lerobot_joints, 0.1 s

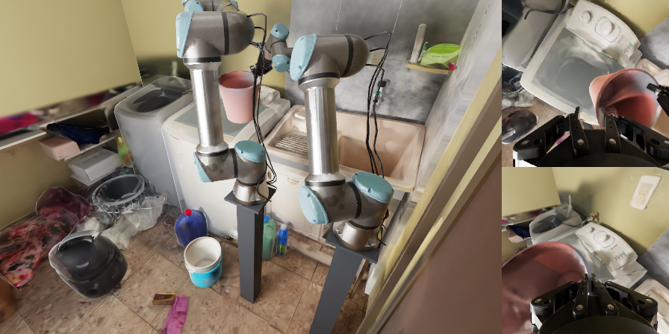R joints 130 -60 68 -138 -78 168, 525 480 1126, 34 56 -75, 84 -54 -2, 7. L joints 134 -81 73 -85 -102 -166, 356 659 1176, 18 -11 -98, 48 -86 19, 46. Camera -656 -177 1442, 71 42 -56, 51 -86 0
{"right_j1.pos": 130.2, "right_j2.pos": -59.8, "right_j3.pos": 68.5, "right_j4.pos": -138.3, "right_j5.pos": -77.7, "right_j6.pos": 167.7, "right_grip.pos": 8, "left_j1.pos": 133.8, "left_j2.pos": -81.2, "left_j3.pos": 73.1, "left_j4.pos": -85.0, "left_j5.pos": -101.9, "left_j6.pos": -166.2, "left_grip.pos": 52}

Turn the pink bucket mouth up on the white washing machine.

{"right_j1.pos": 130.5, "right_j2.pos": -58.4, "right_j3.pos": 65.6, "right_j4.pos": -134.0, "right_j5.pos": -78.8, "right_j6.pos": 167.4, "right_grip.pos": 0, "left_j1.pos": 132.2, "left_j2.pos": -82.4, "left_j3.pos": 76.0, "left_j4.pos": -87.0, "left_j5.pos": -102.3, "left_j6.pos": -167.8, "left_grip.pos": 52}
